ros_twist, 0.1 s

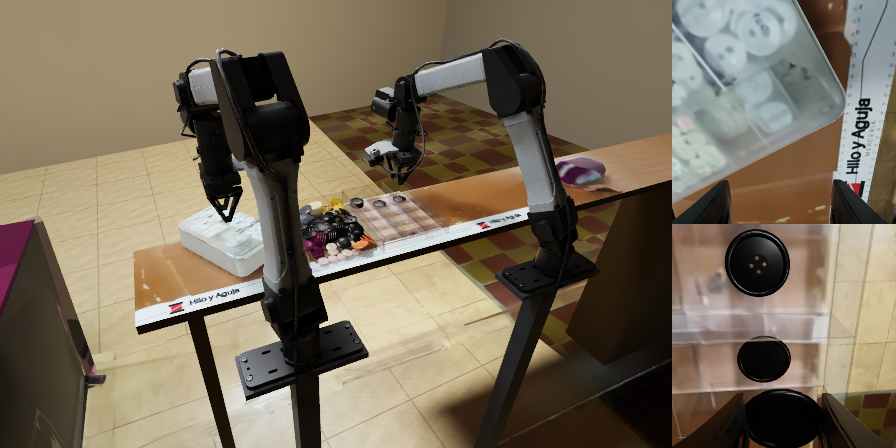R 408 -141 73, 9 3 -100, 100 1 9, 35. L 300 327 142, -1 0 -100, -100 0 1, 47. Camera -449 403 578, 77 -33 -55, -39 -92 0

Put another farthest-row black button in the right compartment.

right_twist: {linear: {x: 0.004, y: 0.003, z: -0.079}, angular: {x: -0.05, y: 0.16, z: -0.02}}
right_gripper: {position: 0.028}
left_twist: {linear: {x: 0.000, y: 0.000, z: 0.000}, angular: {x: 0.00, y: 0.00, z: 0.00}}
left_gripper: {position: 0.048}
